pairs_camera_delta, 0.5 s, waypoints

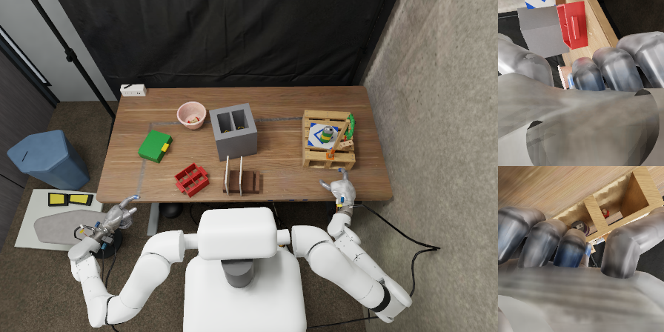R 382 58 1388, -47 -37 80, -86 39 -32, 95, tips -57 -118 216, -67 -232 217, -19 -163 137, 1 -167 131, 22 -172 125. L -489 178 1294, 96 -25 11, -20 -37 91, 89, tips -54 116 214, -57 224 215, -11 152 136, 10 155 132, 31 158 127. Camera 1350, -1 -46 -89

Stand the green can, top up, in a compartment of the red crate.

R: position x=+0 y=+0 z=+0 rotation rx=-0.1 ry=+0.0 rz=+0.1 thumb thumb_x=+0 thumb_y=+0 thumb_z=+0 index index_x=+0 index_y=+0 index_z=+0 ring ring_x=+0 ring_y=+0 ring_z=+0 | L: position x=-9 y=+2 z=-4 rotation rx=-0.8 ry=+3.0 rz=-1.8 grip=+2 index index_x=+0 index_y=+0 index_z=+0
